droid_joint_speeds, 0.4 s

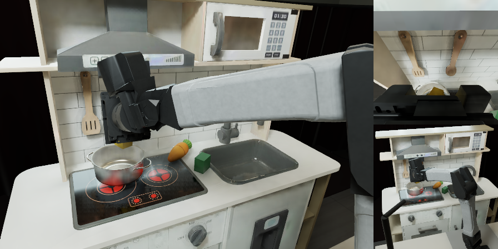R joints 31 104 86 -7 30 14, 488 204 105, 93 -3 -37, -3 -100 -1, 35. Camera -23 300 355, 82 -41 -39, -43 -90 5

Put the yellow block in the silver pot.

[0.01, 0.00, -0.03, 0.04, 0.01, -0.02, 1.00]
